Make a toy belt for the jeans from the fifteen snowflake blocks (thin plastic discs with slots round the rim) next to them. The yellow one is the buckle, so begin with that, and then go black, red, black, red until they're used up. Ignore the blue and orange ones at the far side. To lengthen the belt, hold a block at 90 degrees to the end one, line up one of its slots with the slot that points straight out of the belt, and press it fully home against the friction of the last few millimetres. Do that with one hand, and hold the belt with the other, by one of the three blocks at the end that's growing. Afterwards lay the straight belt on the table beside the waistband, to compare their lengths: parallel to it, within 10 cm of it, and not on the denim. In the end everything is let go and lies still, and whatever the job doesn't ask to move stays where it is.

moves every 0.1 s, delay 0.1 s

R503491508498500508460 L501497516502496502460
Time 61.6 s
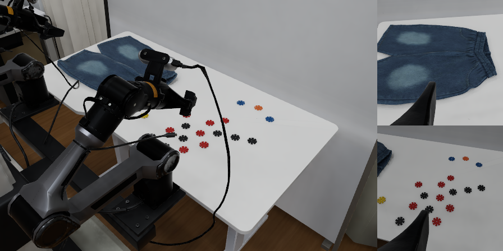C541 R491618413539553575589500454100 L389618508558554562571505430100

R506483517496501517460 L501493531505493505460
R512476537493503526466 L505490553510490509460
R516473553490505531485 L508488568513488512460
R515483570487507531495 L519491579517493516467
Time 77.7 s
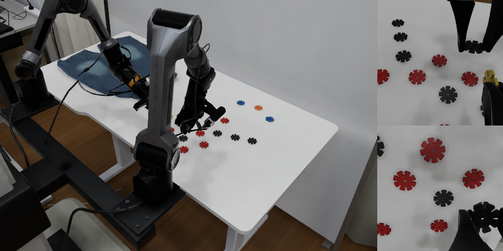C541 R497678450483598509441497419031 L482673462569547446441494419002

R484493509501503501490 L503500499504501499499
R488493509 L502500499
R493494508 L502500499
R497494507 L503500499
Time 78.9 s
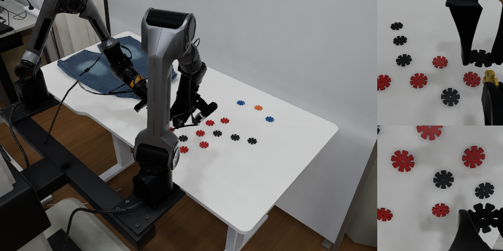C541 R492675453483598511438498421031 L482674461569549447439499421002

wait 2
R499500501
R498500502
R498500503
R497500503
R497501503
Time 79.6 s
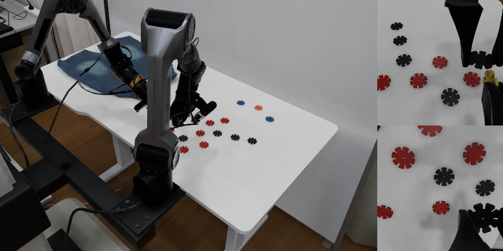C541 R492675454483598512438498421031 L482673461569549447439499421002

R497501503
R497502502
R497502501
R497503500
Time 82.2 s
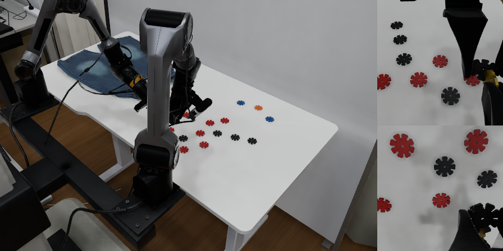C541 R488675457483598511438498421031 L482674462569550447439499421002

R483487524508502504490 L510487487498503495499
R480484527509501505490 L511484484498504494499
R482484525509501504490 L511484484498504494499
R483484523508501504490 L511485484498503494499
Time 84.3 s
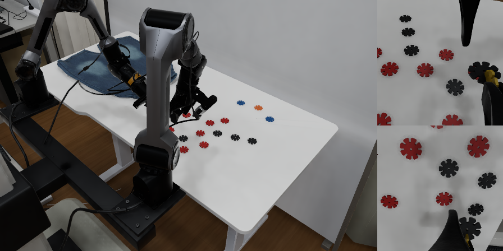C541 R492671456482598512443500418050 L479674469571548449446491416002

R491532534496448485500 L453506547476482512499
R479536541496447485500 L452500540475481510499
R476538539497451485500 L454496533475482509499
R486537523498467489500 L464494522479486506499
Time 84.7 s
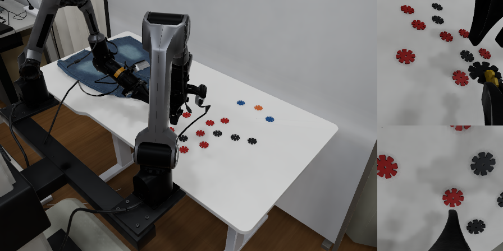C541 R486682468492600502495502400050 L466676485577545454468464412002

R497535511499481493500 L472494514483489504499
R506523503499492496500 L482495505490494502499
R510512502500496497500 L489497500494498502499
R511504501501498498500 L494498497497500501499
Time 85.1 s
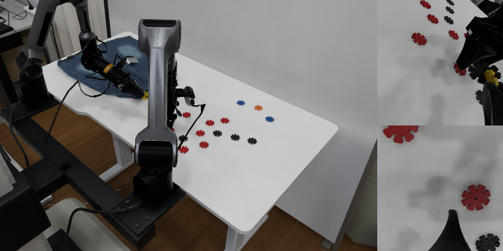C541 R481692472498600499518499402050 L458674491581541457481449416002

R511502500 L495499497
R511502499 L495500497
R511502498 L495500498
R509502498 L497500498
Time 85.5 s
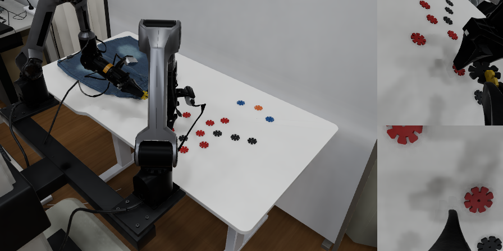C541 R482692473498600499519500402050 L458674491581540457481449416002

R507501497 L497500498
R504501497
R501501497
R500501497
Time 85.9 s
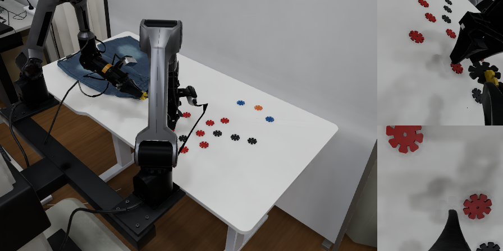C541 R484692473499600500520500402050 L457674490580540456481448417002

R500501498
hold
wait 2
R498510495
R496519491499500499500
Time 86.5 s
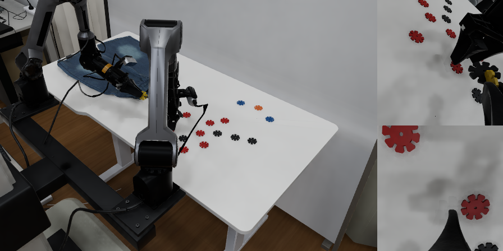C541 R484692472499600499520500402050 L457674490580540456481448417002

R496521493
R497518498
R497513502501500500500
R497509504
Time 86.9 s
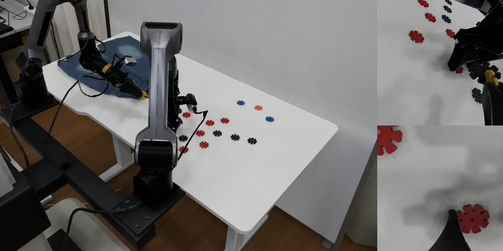C541 R484698470500600498520498402050 L457674490580540456481448417002

R497504504
R497501505
R497501505502500500460
R497502505502500500460
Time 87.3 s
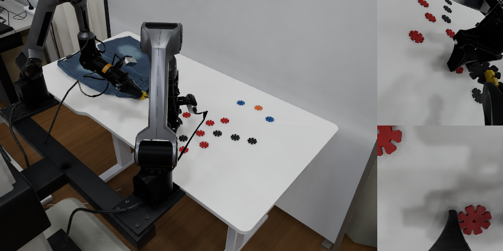C541 R484699470500600499520499402042 L457674490580540456481448417002

R497502503501500500466
R497501501500500500470
R497501501500500500470
R497502501500500500470
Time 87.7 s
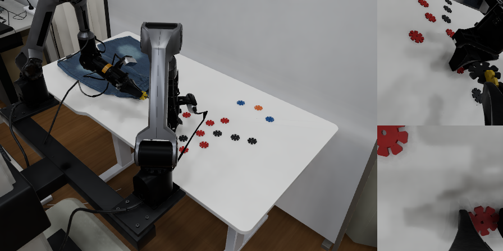C541 R484699471500600500520500402031 L457674490580540456481448417002

R498495502
R498487504
R501473502500501502490 L512503501497497503499
R505459502501502504490 L524505501494493505499
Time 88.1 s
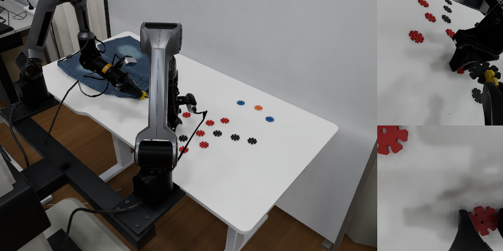C541 R484698470500600499520499402031 L457674490580540456481447417002

R520463503504506513490 L541507498489488508499
R533474503506510521490 L553511498486483511499
R550483507514513524490 L561511490480480513499
R559485512521514524490 L564509483476478513499
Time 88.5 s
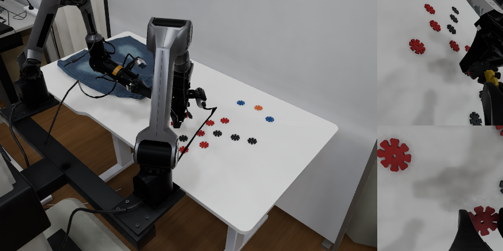C541 R491690471486599503512505401031 L470674488583540461494436423002

R566482514526515517490 L557505476475479511499
R568481513528516510490 L550503473476480510499
R541482508522513505490 L536504477480485508499
R516482505516509502490 L527504481484488507499
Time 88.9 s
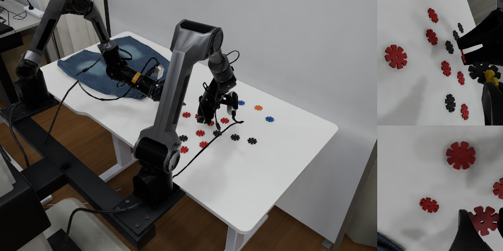C541 R512686474472590533491532406031 L488674479586540468516419444002

R495484504510505500490 L515506490491493505499
R487484505506502500490 L507506496496496504499
R488486505504501499490 L503507500499498503499
R489487505503501499490 L502507500500498503499
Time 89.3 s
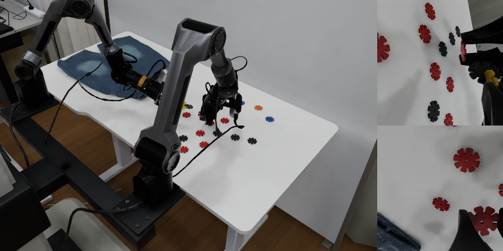C541 R512683475473586542485540409031 L493674476587539470523414454002

R494489504 L502506500
R498491503 L502506500
R500492503 L502505500
R501492503 L501503500
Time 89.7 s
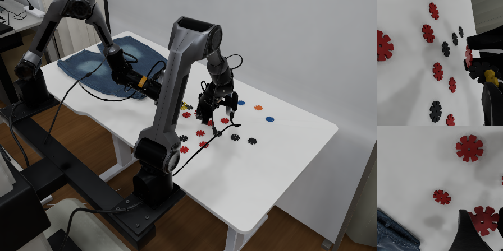C541 R509682475473586542486540409031 L493675476587541471525415455002

R501492503
R501492503
R501494503
R500496502
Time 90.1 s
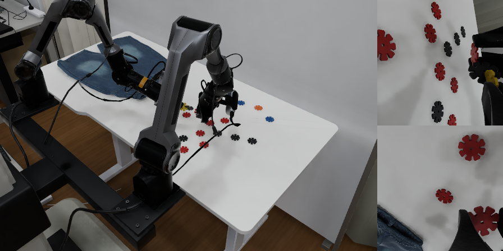C541 R510681476474586544485541410031 L493676476586542472526415455002

hold
hold
hold
hold
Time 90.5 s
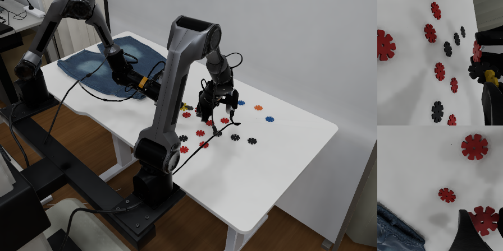C541 R510680476474586545484542411031 L493676476586542472526415455002

R498501500
R496501500
R496500500
R496499500
R497499501
R496499501
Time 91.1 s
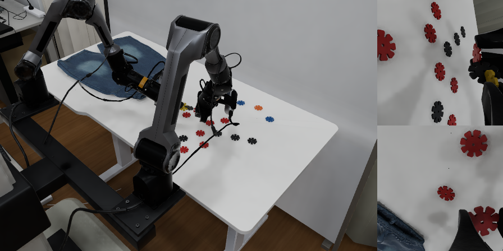C541 R509680476474586545484542411031 L493676476586542472526415455002

R496498501500499499490
R495498501500498499490
R495498501500497499490
R494499500500497498490
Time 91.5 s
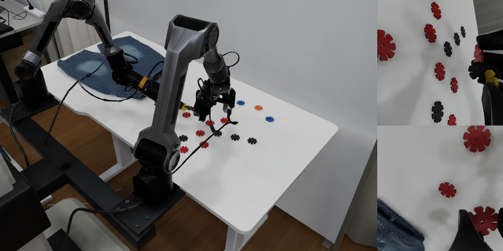C541 R507679476474586545486542411031 L493676476586542472526415455002

R496499500
R497500499
R497500499
R496500500
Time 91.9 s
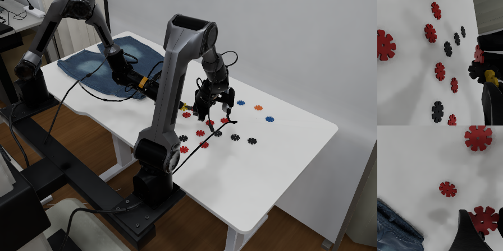C541 R507679476475586545487543411031 L493676476586542472526415455002

R497500500
R497500499
R497500500
R497500500
R498500500
R498499500
hold
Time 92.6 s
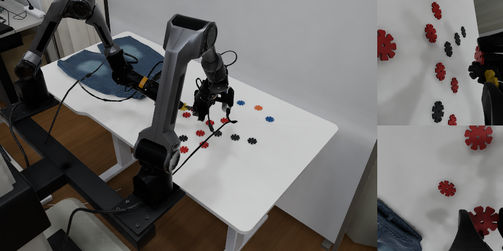C541 R506679476475586544488543410031 L493676476586542472526415455002

hold
R489498500501496504490 L503498501500500498499
R479497499501493507490 L506495502
R462495495500489512490 L510491504500498496499
R445493491498486517490 L514488507499497495499
R437492488497484520490 L517485509499496494499
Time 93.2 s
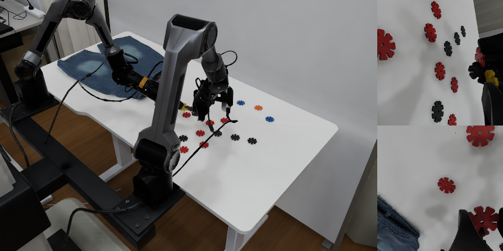C541 R506679476474586544491543410031 L493676476586542471526415454002

R426489485496482523490 L519482511499495493499
R428489485496482522490 L519483511499495493499
R429490486497483522490 L518483511499495493499
R430489487497483522490 L518483511499496493499
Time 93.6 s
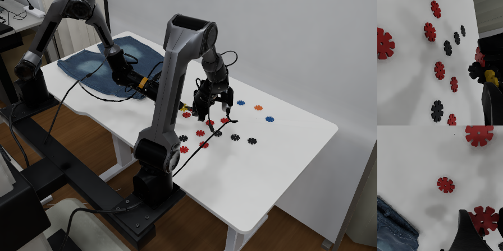C541 R506679476473586544491543410031 L493676476586542471526415454002

R430489488497483522490 L519483512499496493499
R430489488497483522490 L518483512499495493499
R430489488497483522490 L518483512499495493499
R430489488497483522490 L518483512499496493499
R430489487497483522490 L518483512499496493499
R463494495499492512490 L510490507500498496499
R497498503501500502490 L502498502500500499499
R500499503501501501490 L501499502
R503500502500502500490 L500500502500500500499
R502500501500501501520
R502499501500501501520 L500500502
R516494497500501501516 L495501505504503498499
R533489494 L490501509507505497499
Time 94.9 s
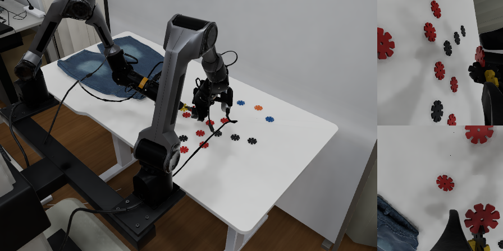C541 R505679476471585543491543410049 L493676476586542472526415454002

R527499490493503500500 L482501512513509496499
R515511486484505500500 L475502513516512495499
R490520480475508498500 L469499513519515493499
R472525475470509497500 L467495512520516491499
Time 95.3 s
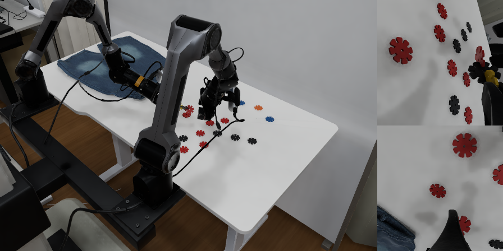C541 R510678472472589535490534406050 L488678480585544469520421442002

R468523475471512491500 L464493509521518490499
R472521477474513485500 L461492507520519489499
R480519482482514482500 L462491503518518489499
R487517488488513481500 L464490501516516489499
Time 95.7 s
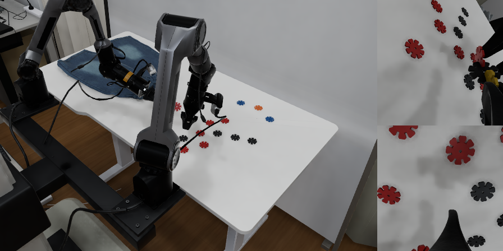C541 R497684464483598506483503401050 L476677484582544463501435424002

R494521495495510486500 L472490498512513491499
R499526499498507491500 L478491498509510492499
R503522500500504496500 L487492498505507494499
R503515500 L492493498502504496499
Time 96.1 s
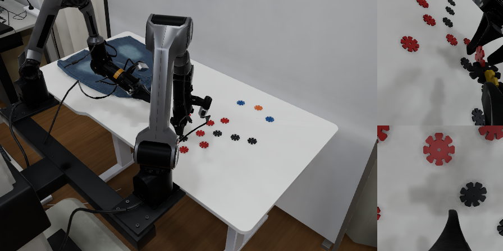C541 R494690462499600499475498403050 L468676484580542458485445417002

R503508500 L496494498501502497499
R503506499 L497494498
R504506499 L497495498
R503506499 L497495499
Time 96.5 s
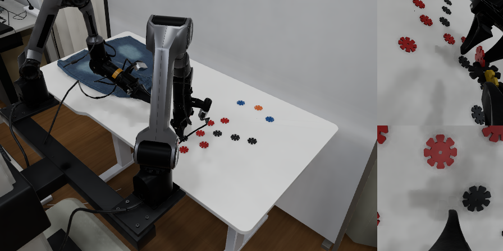C541 R494691462499600499474499403050 L467675484580542457483447417002

R502505499 L498496499
R502503499 L499497500
R502502500
hold
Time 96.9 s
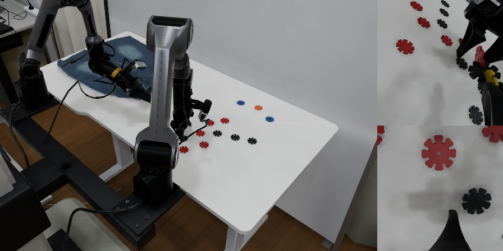C541 R494692461499600499474499403050 L466674484580541456481447417002

hold
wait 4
R500507500501500499500
R500515499502499498500
R499518499
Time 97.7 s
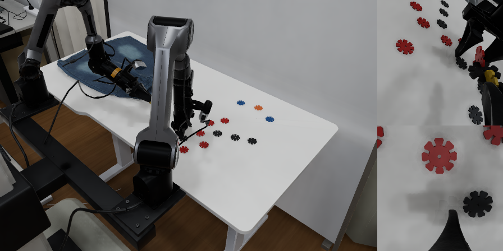C541 R495694461500600500474500404050 L466674484580540456481447417002

R498517498
R498513499
R498510499
R498504499
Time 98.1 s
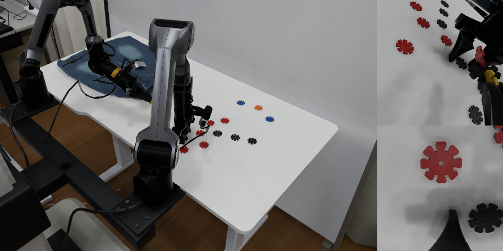C541 R495699461501600501474501404050 L466674484580540456481447417002

R498500498
R498500498499500500460
R497500498499500500460
R497500499500500500466
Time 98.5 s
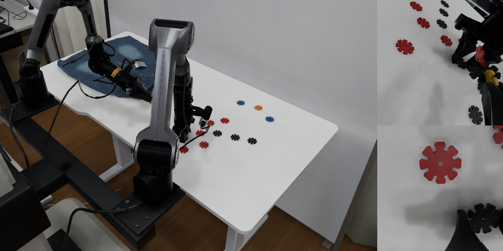C541 R495699461501600501474501404033 L466674484580540456481447417002

R498500499500499501470
R498501499500499501470
R497500498499499500470
R497494499
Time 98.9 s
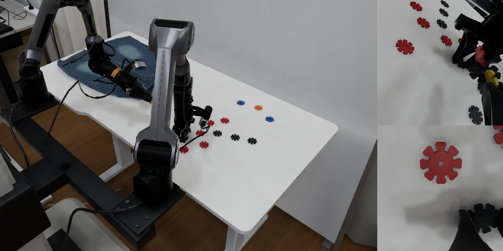C541 R495699461501600501474501403031 L466674484580540456481447417002

R498488499
R500475498500501501490 L506501493505504499499
R502463498 L512502487510509497499
R515461481500509506490 L523502474520516493499
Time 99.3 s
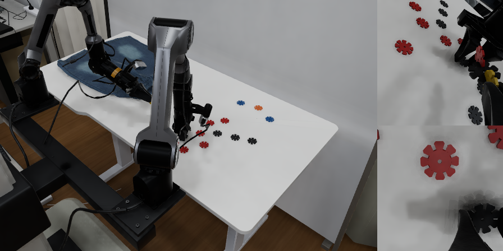C541 R495695461501600501474501403031 L467674483580540455479449417002

R527464463499517511490 L531503464527521491499
R533470449502526516490 L534501455531524488499
R531475445505531518490 L535499453531524487499
R510479469506524514490 L527499462525519489499
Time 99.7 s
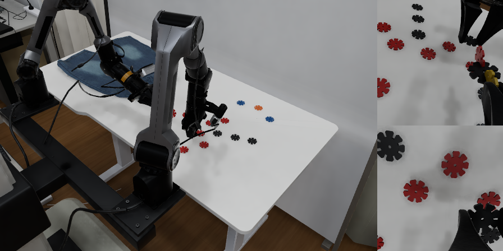C541 R504684449490599503454498411031 L476673470573544448453477415002

R490482494506515508490 L520500473518513492499
R481486510504506504490 L510503486511507497499
R481489513502503502490 L505505494506503500499
R485492511 L502506498503501501499
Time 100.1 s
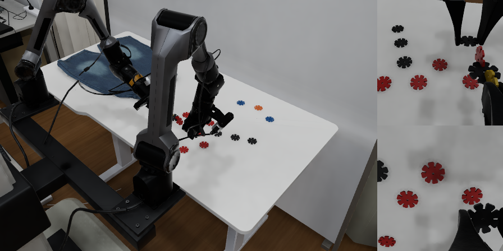C541 R503679445483598510440497420031 L482672462569547446440497420002

R488492510 L502505499
R494493508 L502504499
R498493507 L502504499
R500493506 L501504499
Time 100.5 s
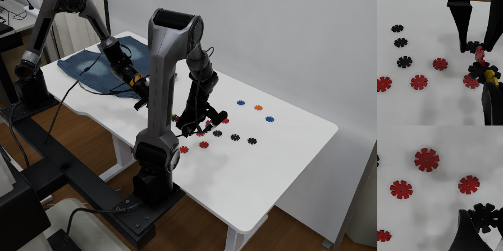C541 R499679447482598509438496421031 L483672462569548446439498421002

R501493506 L500504499
R501494506 L500503499
R501494506
R500495505
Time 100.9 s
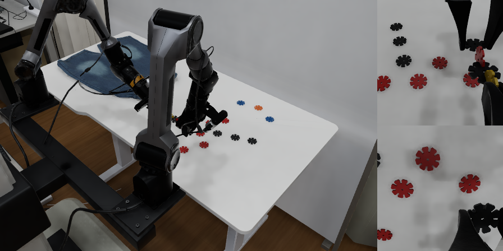C541 R499678447482598510438496421031 L483673461569549446439499421002

R500497503
R500498501
hold
hold
